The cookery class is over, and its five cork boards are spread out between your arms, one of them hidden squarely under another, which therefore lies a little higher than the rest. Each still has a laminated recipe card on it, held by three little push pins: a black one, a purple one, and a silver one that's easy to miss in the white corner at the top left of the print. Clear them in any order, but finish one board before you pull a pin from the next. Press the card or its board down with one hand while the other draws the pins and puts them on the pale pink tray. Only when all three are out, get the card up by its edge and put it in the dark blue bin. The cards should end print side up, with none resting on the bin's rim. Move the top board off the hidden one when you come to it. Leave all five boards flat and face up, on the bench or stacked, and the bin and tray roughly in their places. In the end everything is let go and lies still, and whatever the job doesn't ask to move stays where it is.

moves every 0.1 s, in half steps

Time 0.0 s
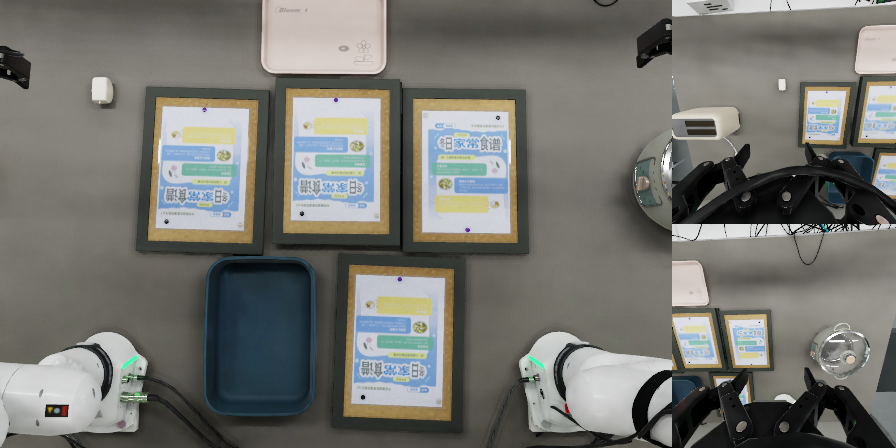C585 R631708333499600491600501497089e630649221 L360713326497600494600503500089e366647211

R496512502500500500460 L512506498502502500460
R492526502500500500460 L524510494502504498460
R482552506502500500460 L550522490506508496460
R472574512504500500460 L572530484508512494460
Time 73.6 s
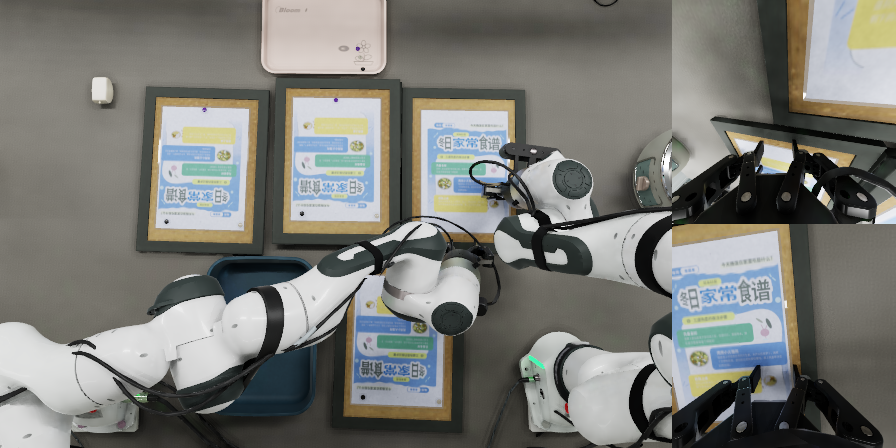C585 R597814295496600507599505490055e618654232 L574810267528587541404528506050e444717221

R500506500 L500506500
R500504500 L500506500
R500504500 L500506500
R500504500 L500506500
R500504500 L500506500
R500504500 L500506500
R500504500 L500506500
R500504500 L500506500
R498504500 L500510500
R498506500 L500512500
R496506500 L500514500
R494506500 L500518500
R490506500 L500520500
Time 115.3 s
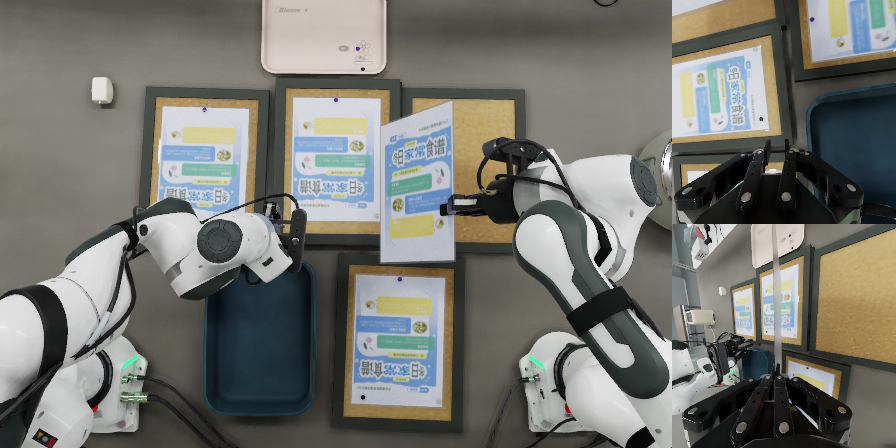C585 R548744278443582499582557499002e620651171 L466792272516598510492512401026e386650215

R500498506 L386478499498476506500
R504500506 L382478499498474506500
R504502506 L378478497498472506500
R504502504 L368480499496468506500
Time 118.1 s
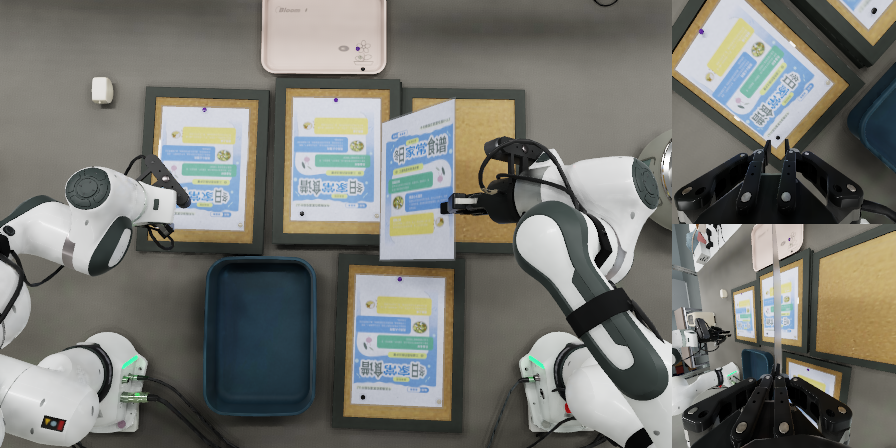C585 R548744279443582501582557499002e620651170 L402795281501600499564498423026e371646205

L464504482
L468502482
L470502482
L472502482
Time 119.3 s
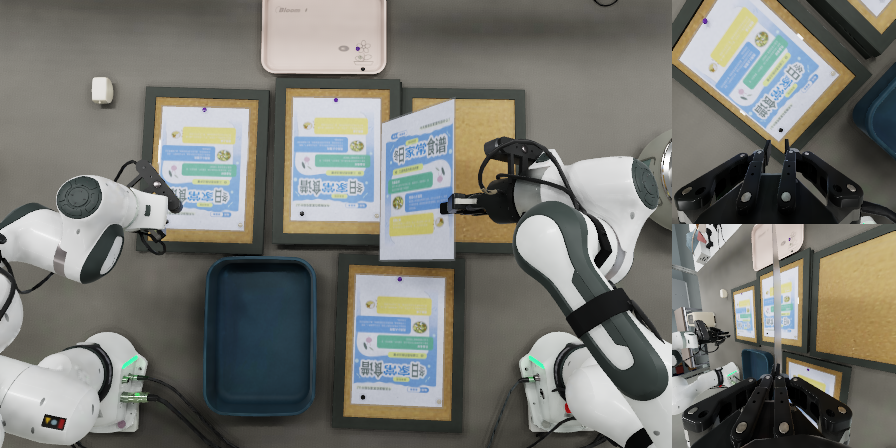C585 R548744279443582501582557499002e620651170 L397796279500600501565501424026e370646202

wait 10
L504502502
L504502502
R498500500e502498504 L504502502
R490502496498500498499e508496508 L504502502
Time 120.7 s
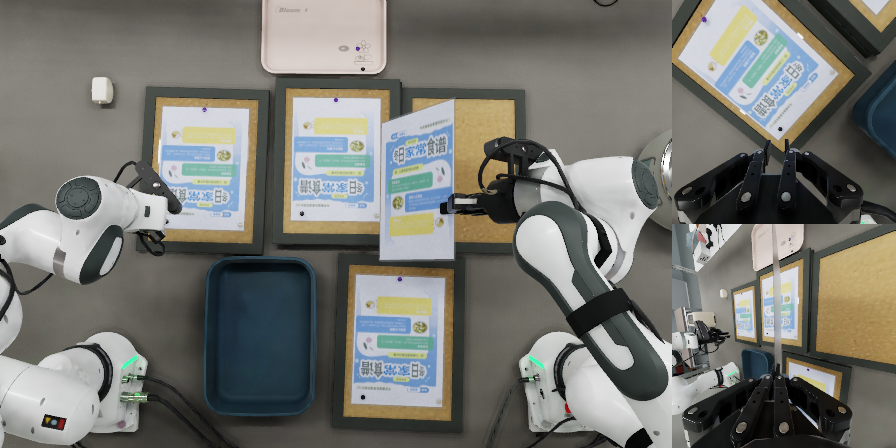C585 R548744279443582501582557499002e620651170 L397796278500600500565501424026e370646201

R478502492496500496499e516492516 L504502502
R466504486494502492499e524488526 L504502502
R452506482492504488499e532484540 L504502504
R440510480490504484499e536478558 L504500504
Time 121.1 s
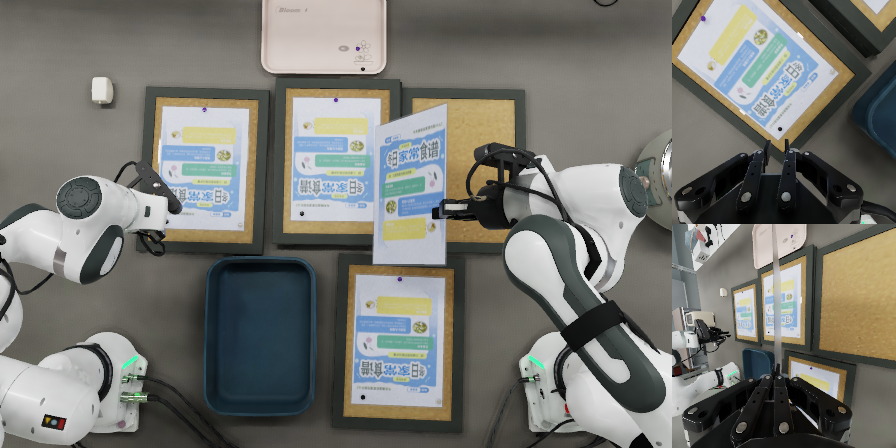C585 R543744276445583501583555498002e623651170 L397796278500600500565500424026e370646202

R424514478488504482499e536474578 L504500504
R406516475488504482499e527472596
R390518475490504484499e515472610
R374520469494504486499e501474618
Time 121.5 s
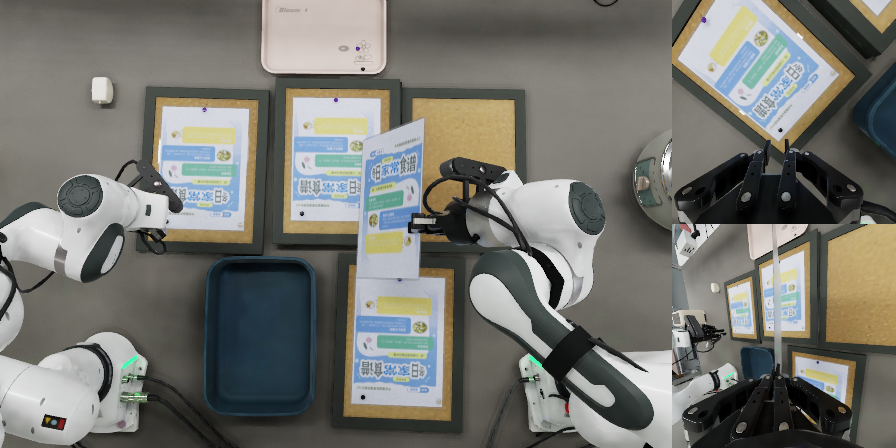C585 R531744269451587500587549495002e629648177 L397796279500600500565500424026e370646202

R362524461496504486499e485478620
R350526449498504488499e469484618
R340528435500504492499e451488612
R332528421502502494499e435494602
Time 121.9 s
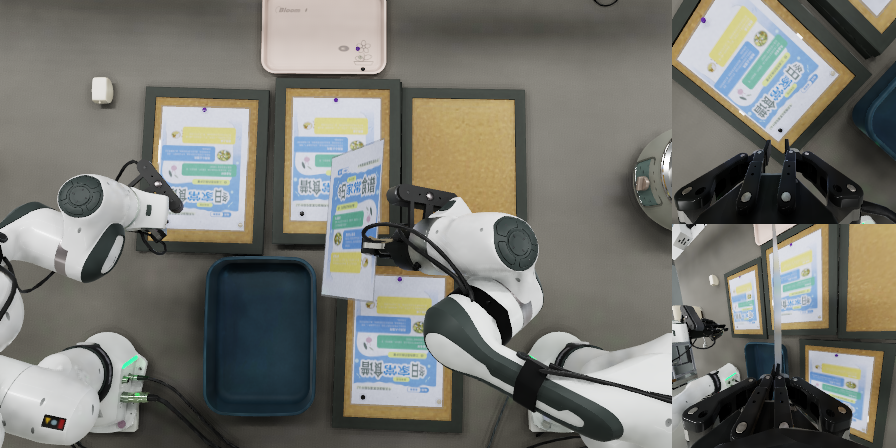C585 R511745258454589502588546494002e629646190 L397796279500600500565500424026e370646202

R331532405502502498499e420500590
R331532391504500502499e410506574
R335534377504498504499e402510557
R345534367504498506499e398514541
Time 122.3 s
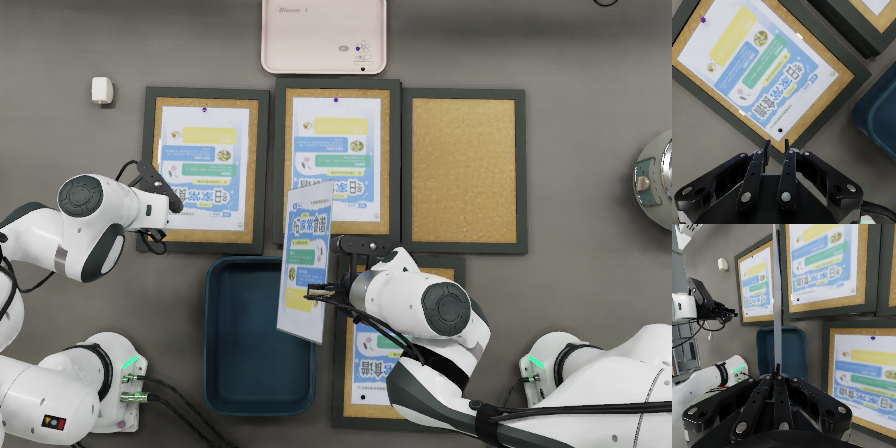C585 R488748238451587504587549495002e621646198 L397796279500600500565500424026e370646202

R357534359502496508499e398518527
R371532357500494510499e402520515
R387530357500494510499e410522508
R403530367498492510499e418522500
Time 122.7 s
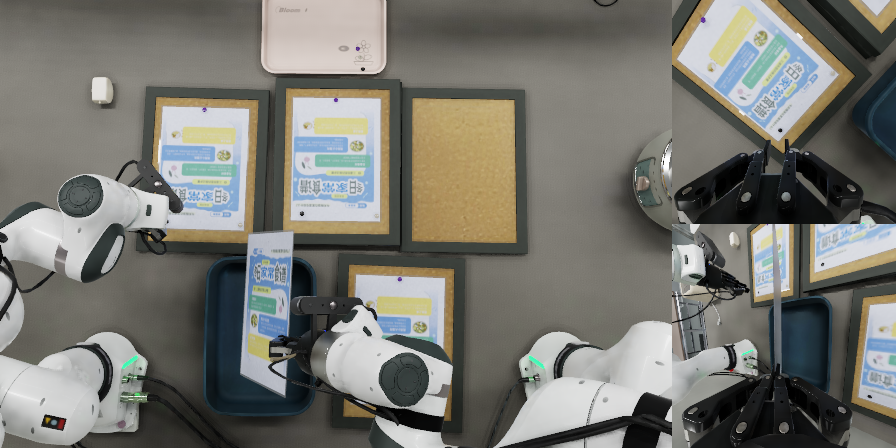C585 R471750214446584502584554498002e611648199 L397796279500600500565500424026e370646202

R419528384498494508499e426520494
R436526414500494506499e436518492
R452524448e450516494
R464520480e460512498
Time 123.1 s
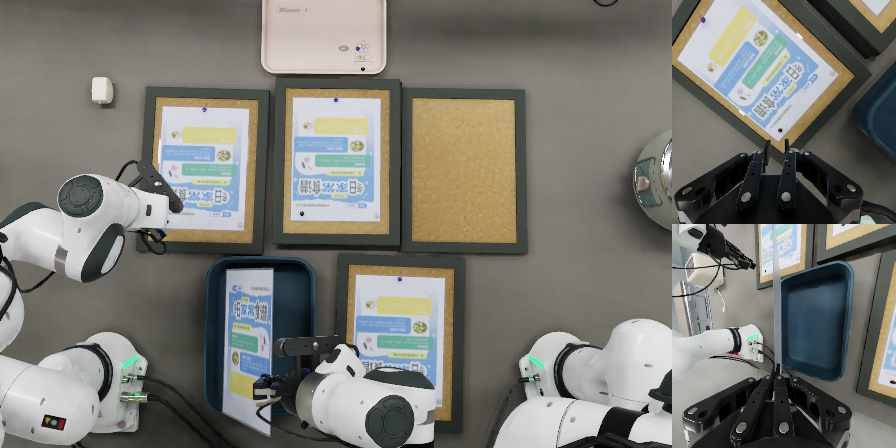C585 R465751198442582499582558500002e605649198 L397796279500600500565500424026e370646202

R474518502
R478516512
R480516512
R480518508
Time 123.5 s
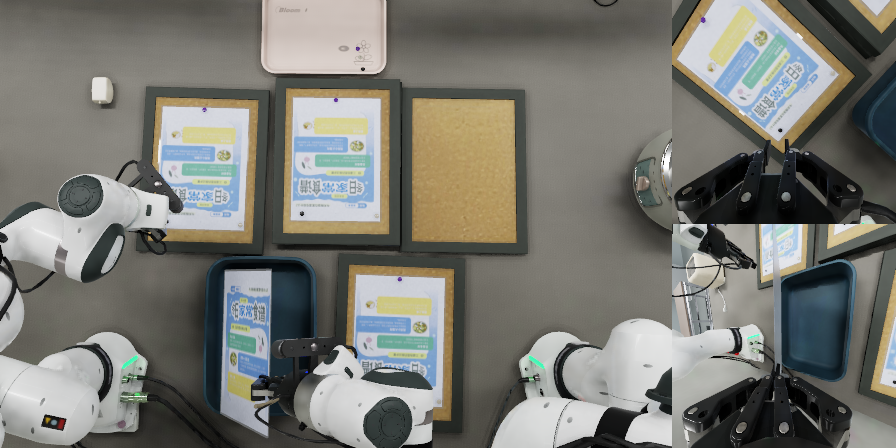C585 R464751198442581499581558499002e605649198 L397796279500600500565500424026e370646202

R480518506
R482518506
R486514504
R490508502
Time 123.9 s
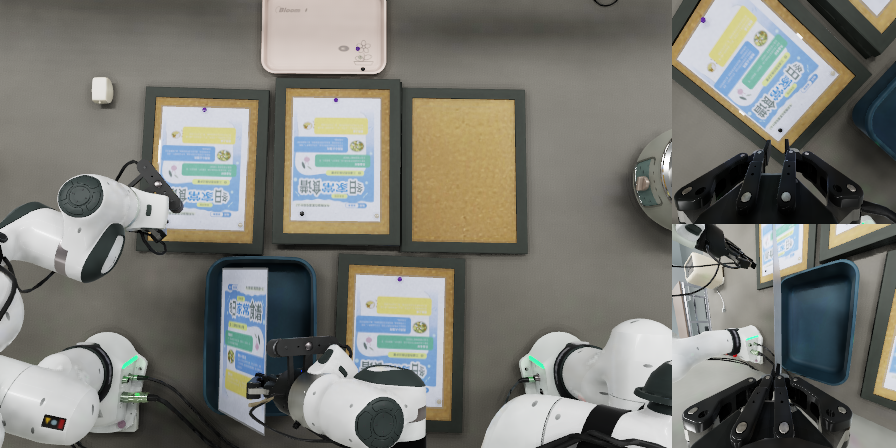C585 R462754199443582500582557500002e602650198 L397796279500600500565500424026e370646202

R496500502
R502496502
R506494502
R506496502
R506496500
R506496500
R506496500
R506496500
R506496500
R506496500
R508496498
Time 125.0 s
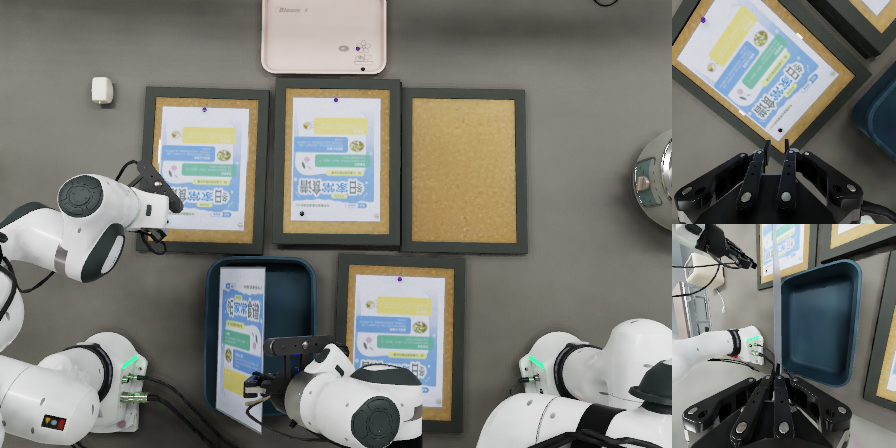C585 R461753199443582500582557500002e601651198 L397796279500600500565500424026e370646202

R508498498
R508500498
R508502498
R506502498
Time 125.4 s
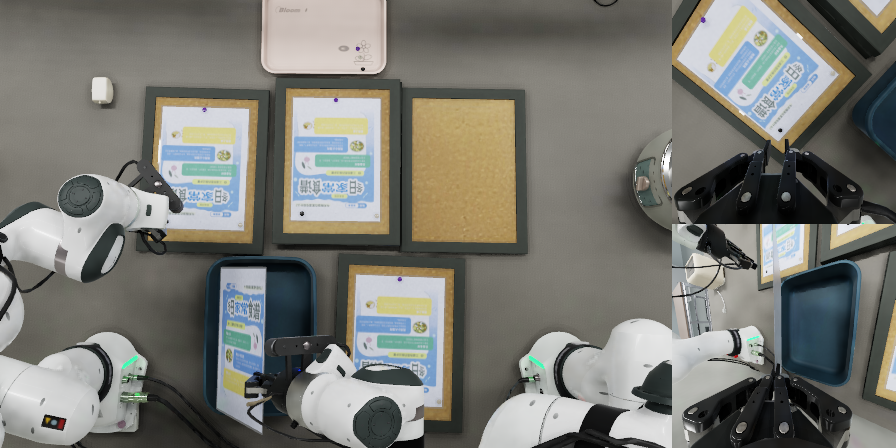C585 R461753199442582500582558500002e601650198 L397796279500600500565500424026e370646202

R504502498
hold
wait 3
R498512500
R496524500
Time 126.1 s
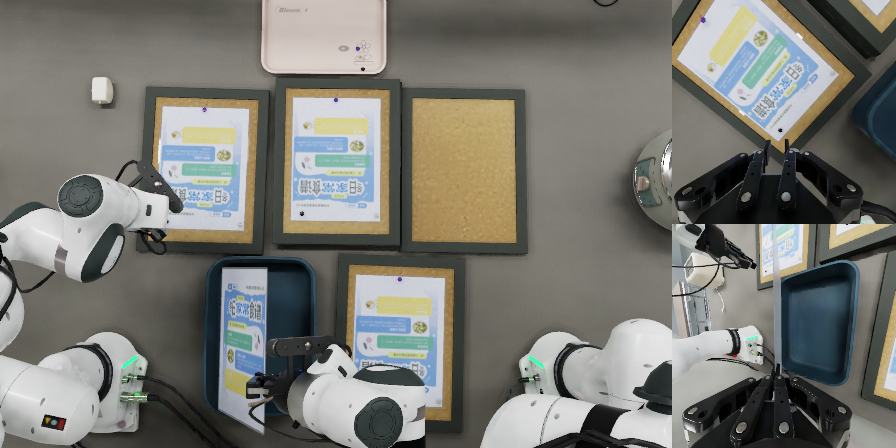C585 R462754199443582500582557500002e601650198 L397796279500600500565500424026e370646202

R494546500
R490564500
R484580500
R478590500
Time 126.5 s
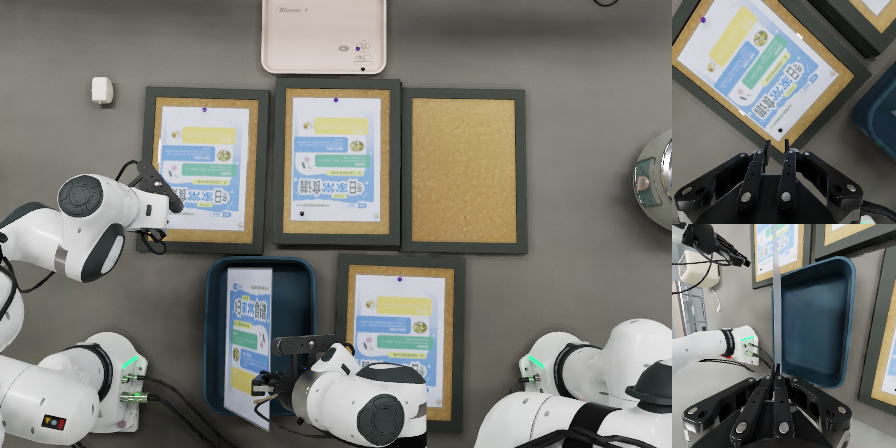C585 R464760199443582500582557500002e599651198 L397796279500600500565500424026e370646202

R472588500
R470580500
R468562500
R466548502
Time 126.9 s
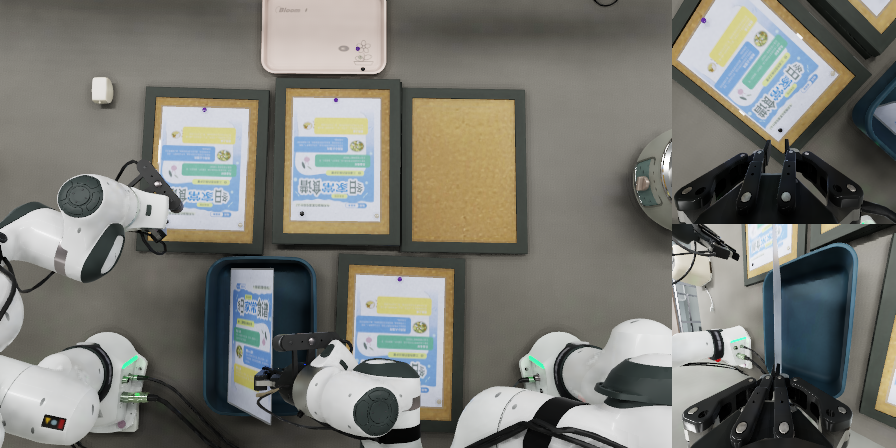C585 R463770199444583500583556500002e592654198 L397796279500600500565500424026e370646202

R460534502
R458528502
R458526502
R460524502
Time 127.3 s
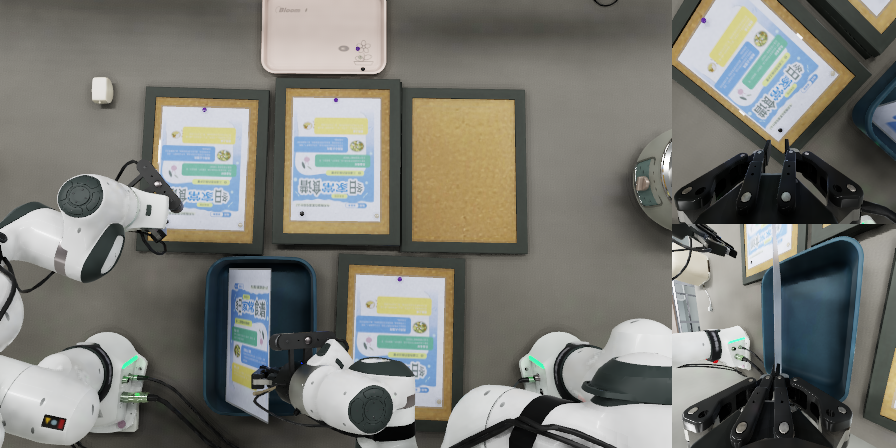C585 R461773199444583500583556500002e589656198 L397796279500600500565500424026e370646202

R464522502
R468518502
R472516502500500502539
R474514502500500502539
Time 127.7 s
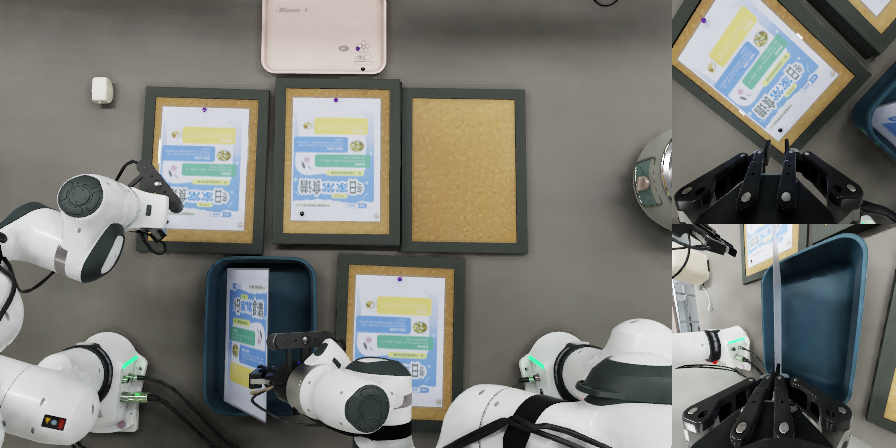C585 R460774199444583500583556500009e588657198 L397796279500600500565500424026e370646202

R474514502500500502538
R476514502500500502525
R482512502500500502511
R490508500
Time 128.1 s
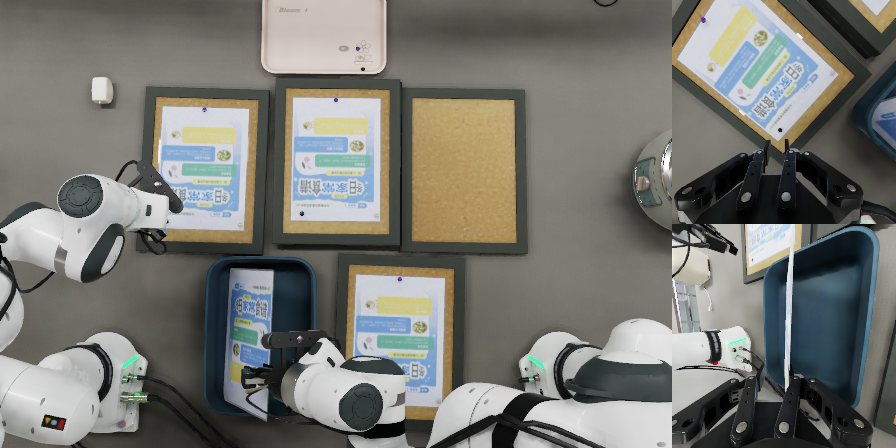C585 R457776199443582500582557500040e585658198 L397796279500600500565500424026e370646202

hold
R502496500
R504494500
R506494500
R506494500
R506494500
R512504500
R518512500
R530524500
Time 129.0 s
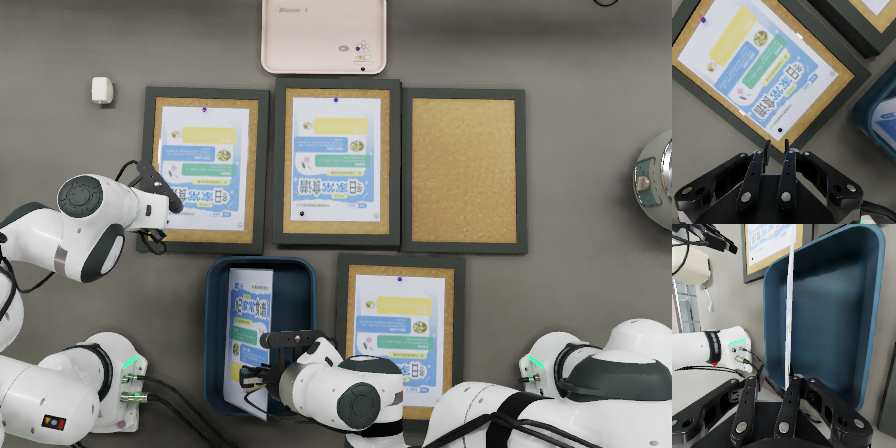C585 R457777199443582500582557500040e584659198 L397796279500600500565500424026e370646202

R542536500
R552550500
R556558500
R554564500
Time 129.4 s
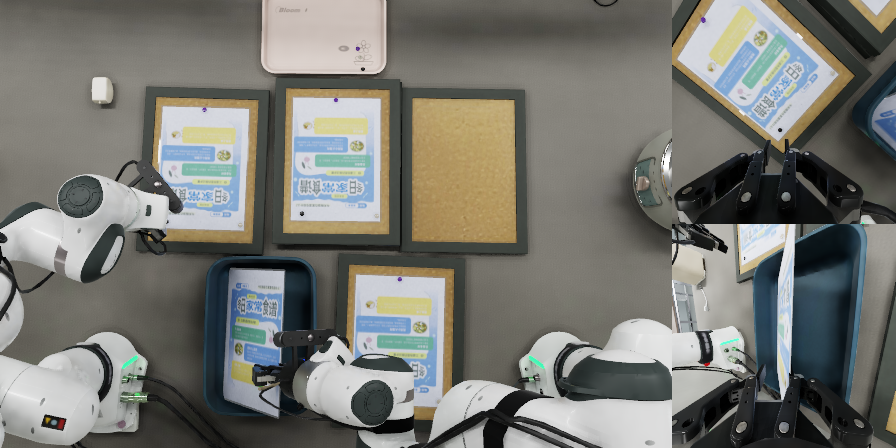C585 R463782199443582500582557500040e584659198 L397796279500600500565500424026e370646202

R552568500
R544570500
R540570502
R532566502
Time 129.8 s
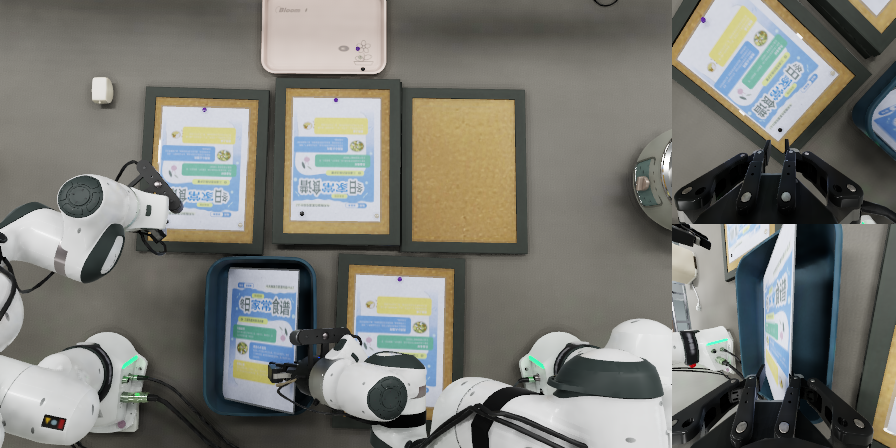C585 R469791199443582500582557500040e581661199 L397796279500600500565500424026e370646202

R528560502
R524548502
R522538502
R524520502
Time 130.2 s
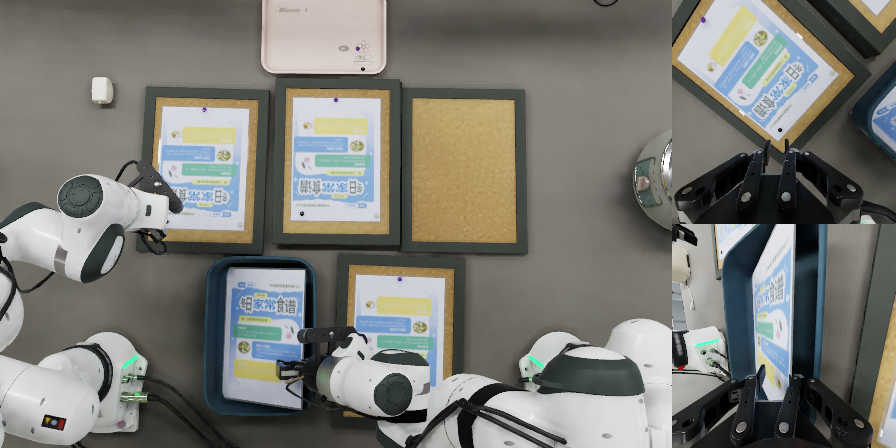C585 R472797199443582500582557500040e578664199 L397796279500600500565500424026e370646202

R526506502
R530492502
R534482504
R538472504
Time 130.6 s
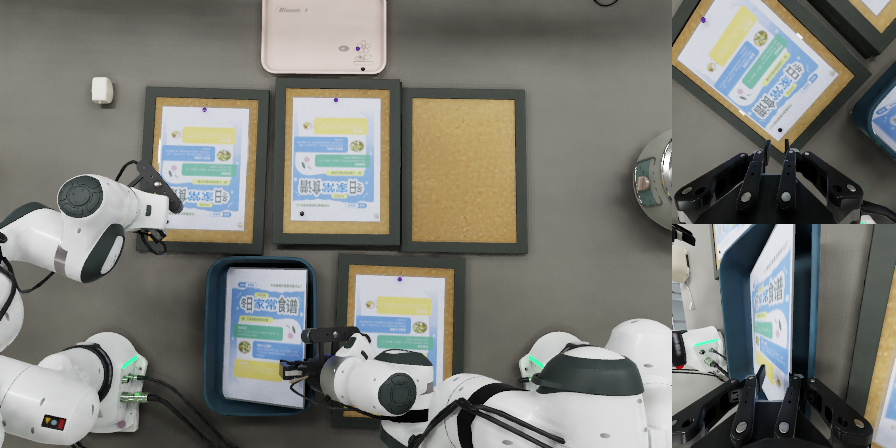C585 R473798199442582500582558500040e578664199 L397796279500600500565500424026e370646202

R542462504
R542460504
R542462502
R548458502
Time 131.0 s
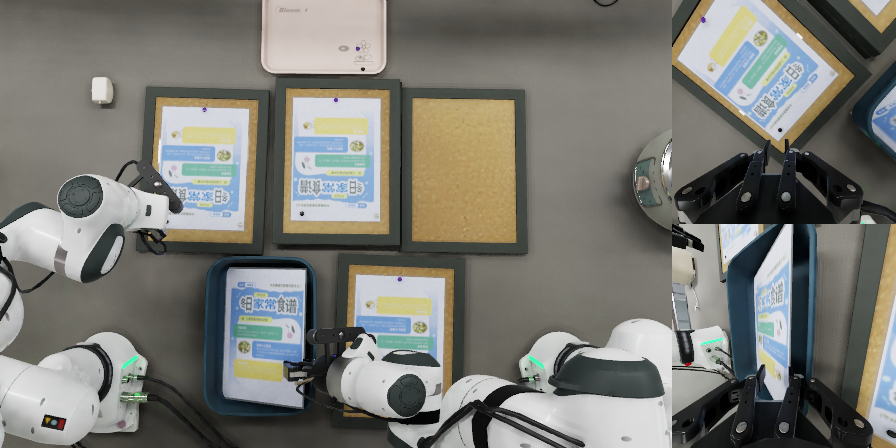C585 R476793199441581500581559500040e582660199 L397796279500600500565500424026e370646202

R554452502
R554456502
R552460502
R542474504
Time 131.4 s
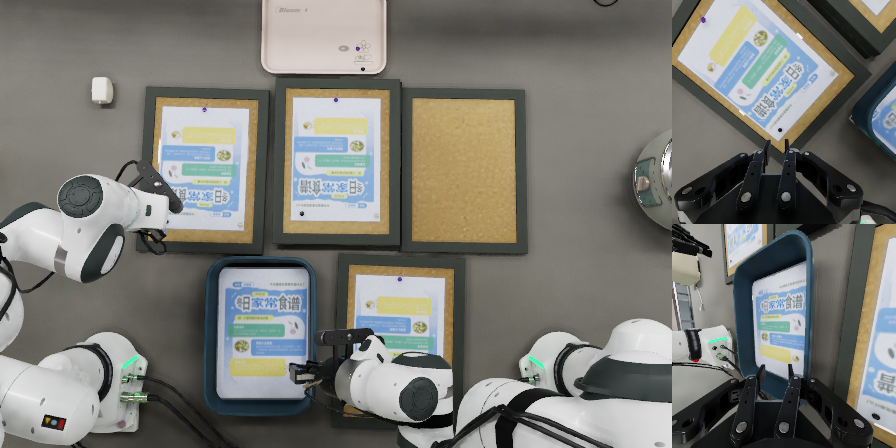C585 R480787199441581500581559501040e588657199 L397796279500600500565500424026e370646202

R534486504
R528494504
R524500502
R520500502
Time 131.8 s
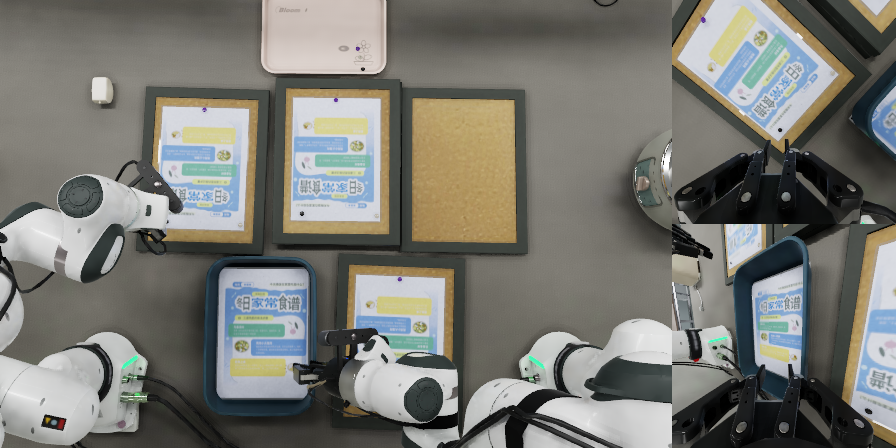C585 R481786199441581500581559501040e590655199 L397796279500600500565500424026e370646202

R518496502
R512494502
R508494502
R504496500
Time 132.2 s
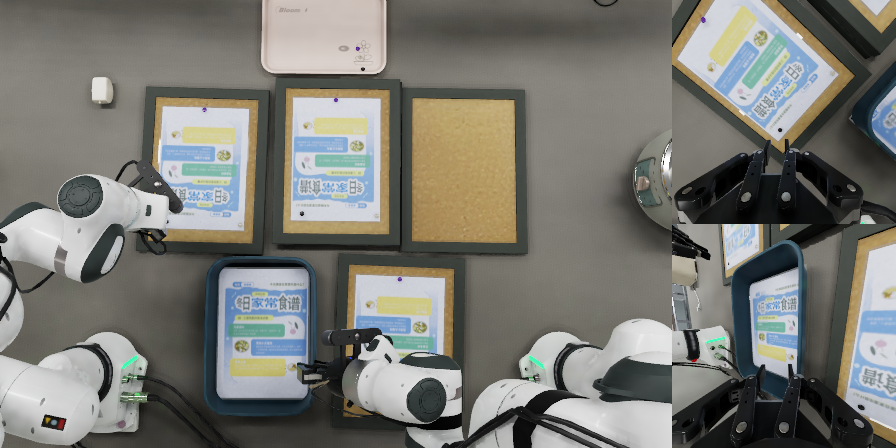C585 R483786199443582500582557501040e592654199 L397796279500600500565500424026e370646202

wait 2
R496504500
R496504500
R496504500
R496504500
R496504500
R496504500
R496504500
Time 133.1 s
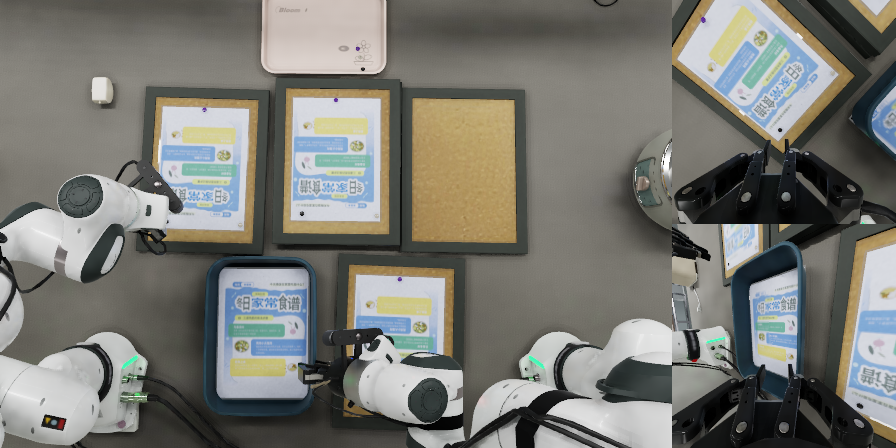C585 R484785199443582500582557500040e593654199 L397796279500600500565500424026e370646202

R492504512500500500460 L500490500
R486504524502500500460 L500478500
R476504550506500500461 L500474500500496500500
R464506572508500500478 L500472498498494500500
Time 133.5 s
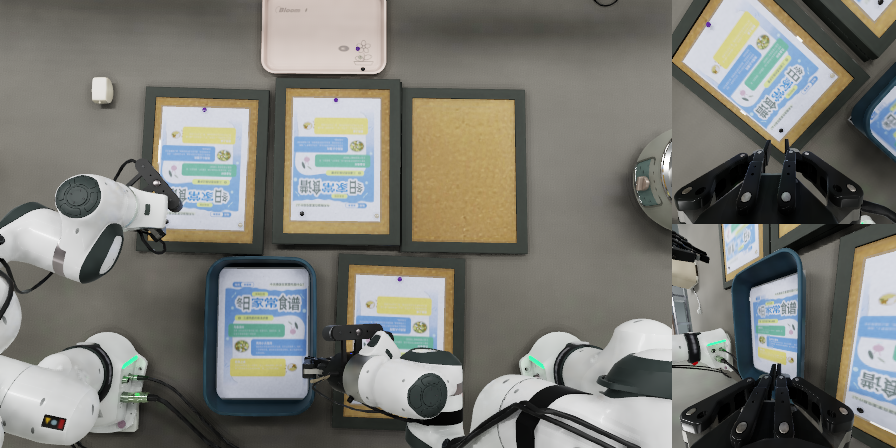C585 R483785203443582501582557500003e593654200 L398794279500600501565501424026e369646200

R462508574510498500495 L500478496498494500500
R456510586512496500500 L500504496496492502500
R454514590512496500500 L500530496496492502500
R451514596514494500500 L500552496496490502500
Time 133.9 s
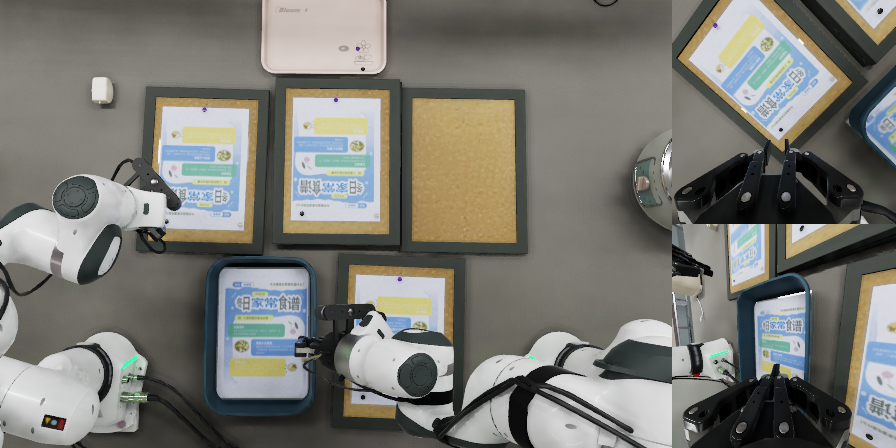C585 R479785214443582504582557501001e591655204 L398793279500600502568501427026e369646199

R460514574512494500500 L500552500496494502500
R458514574512494500500 L498556504496496500500
R456512574512494500500 L498558508496496502500
R452512584514494500500 L500558510
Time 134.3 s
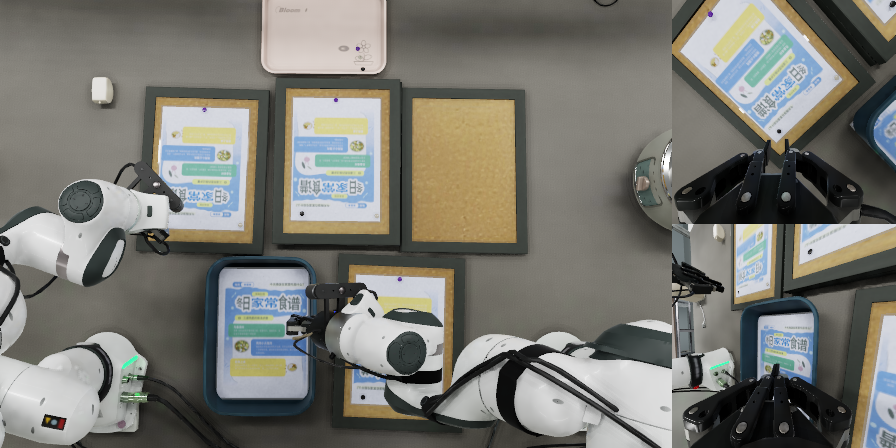C585 R475786225443581508582557504001e588658208 L398798278500600502571501429026e370646203

R460510570512494500500 L500548508
R458512574512494500500 L500544508
R458514580512494500500 L498540510
R454514590514494500500 L498538512
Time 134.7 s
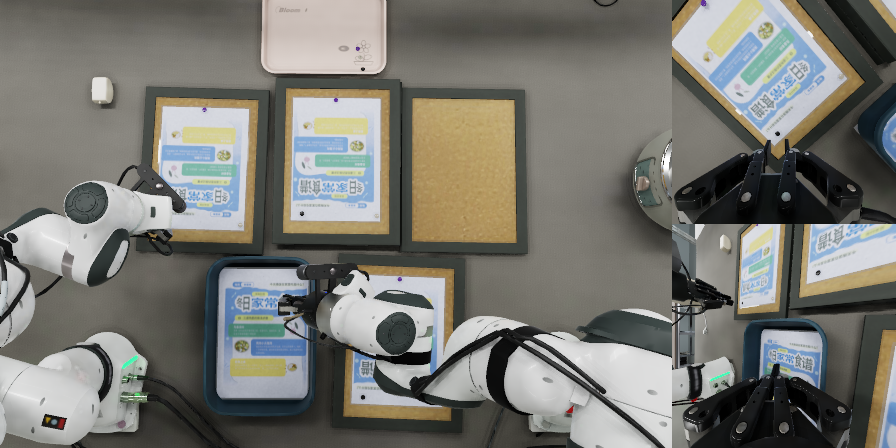C585 R471786234442581511582557506001e585660211 L398802278501600501571500430026e372647208

R460512572512494500500 L498534512
R458512574512494500500 L498530512
R456514576512494498500 L498524512
R452512586514494498500 L498522512
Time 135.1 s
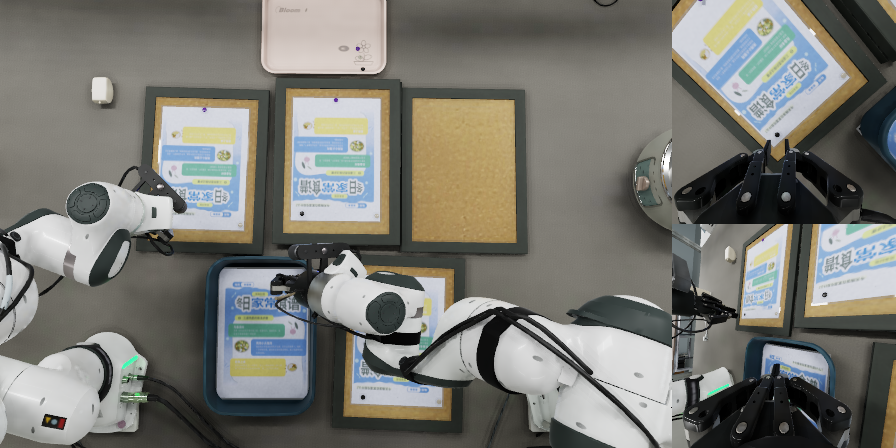C585 R467786245442580514582557509001e582663215 L398803278501600501572500430026e372647210

R458512570512494500500 L498520514
R456512574512494500500 L498518514
R456514578512494500500 L500518512
R452514588514494500500 L502516510
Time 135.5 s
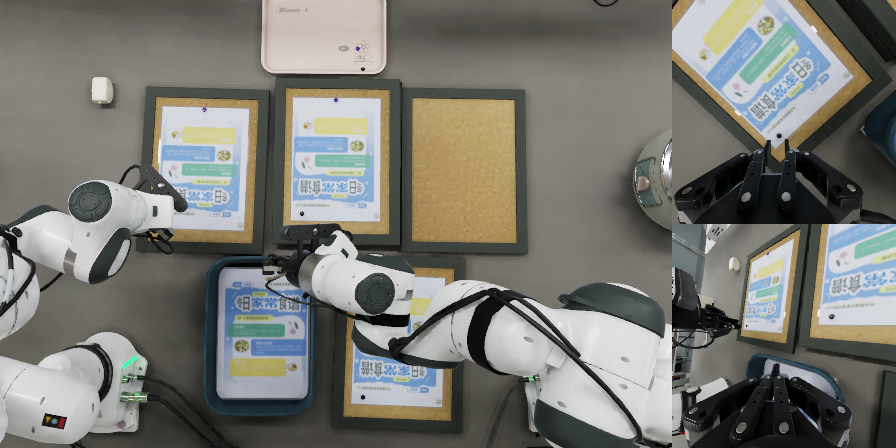C585 R462787258442580518582556512001e580666220 L398805279500600501571501430026e373647213

R458512570510494500500 L502512506
R456514574512494500500 L502506502
R454514576512492500500
R450514584512492500500 L498494498
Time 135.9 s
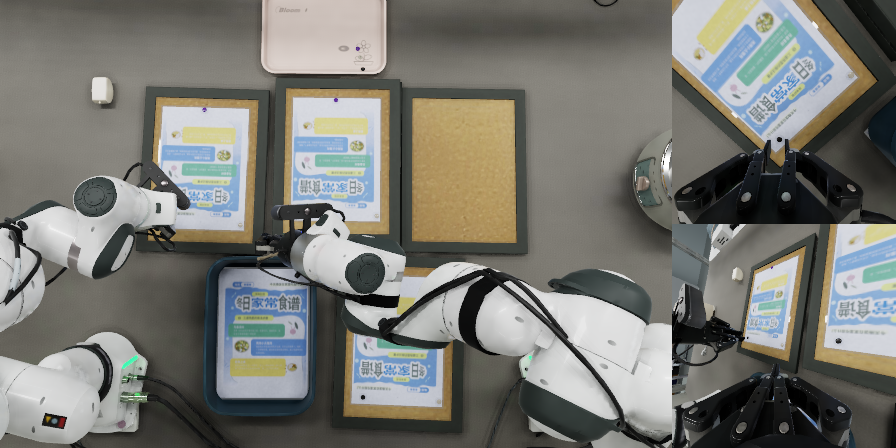C585 R458787269442579521582556514001e577670224 L398807280499600500571500429026e374648216

R456514568510492500500 L498492498
R454514572510494500500 L498492498
R452514576512494500500 L498492498
R448514584514494500500 L498492498
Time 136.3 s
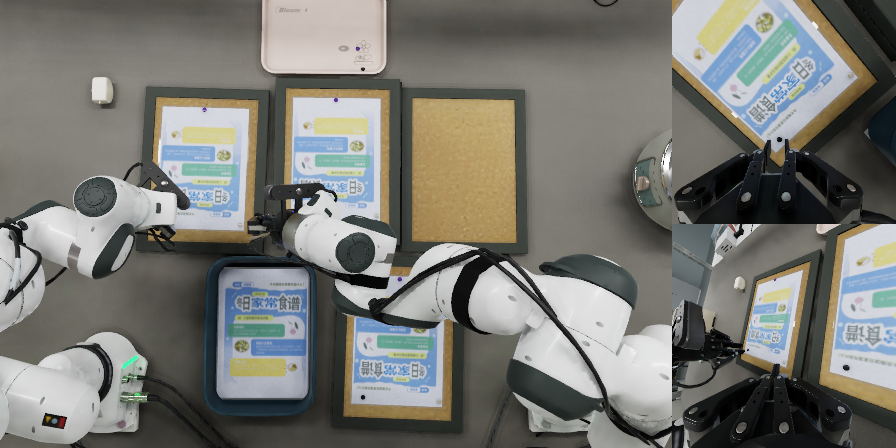C585 R454787280442578524582555516001e575675229 L398807280499600500571500429026e374648216

R454514566512492500500 L498492498
R454516572512492500500 L498492498
R454516576512492500500 L498494498
R450516588512494500500 L498494496
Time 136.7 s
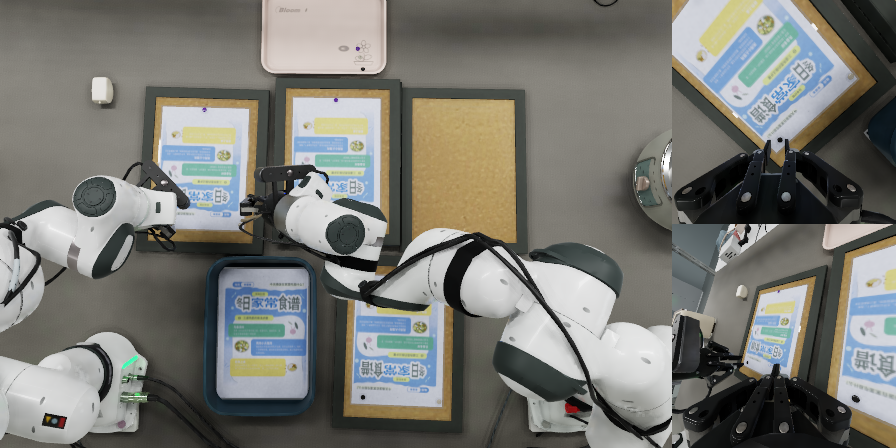C585 R450788291442577527582555520001e573680234 L398806280500600500571500429026e374648216

R456514570510494500500 L496496494
R452518572512494500500 L496498492
R450520574512492500500 L496500490
R446522582514492500500 L496502492
